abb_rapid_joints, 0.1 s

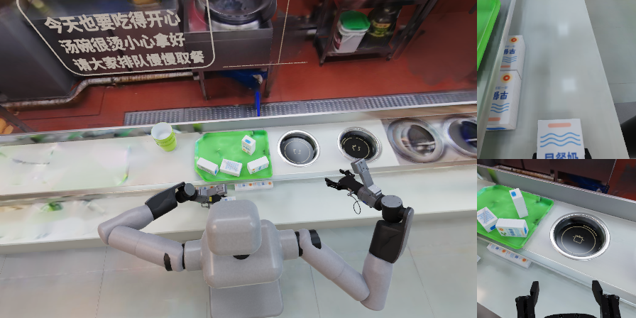R joints -64 45 105 -123 48 60 72, 254 -418 357, 73 34 -59, 40 -92 -3, 70. L joints -69 65 99 -120 -41 23 -34, 286 56 53, -2 -65 -76, -100 3 0, 58. Camera -118 5 1322, 46 -3 -89, -10 -99 -2
T_ROB_R: MoveAbsJ [-64.5,44.5,105.2,-123.2,48.4,60.4,71.7], vmax, fine, tool0;
T_ROB_R: g_MoveTo 70.4;
T_ROB_L: MoveAbsJ [-68.8,64.9,99.1,-119.8,-41.2,22.7,-33.8], vmax, fine, tool0;
T_ROB_L: g_MoveTo 58.3;

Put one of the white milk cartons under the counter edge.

T_ROB_L: MoveAbsJ [-68.6,64.8,99.2,-119.6,-40.9,22.5,-33.6], vmax, fine, tool0;
T_ROB_L: g_MoveTo 47.8;
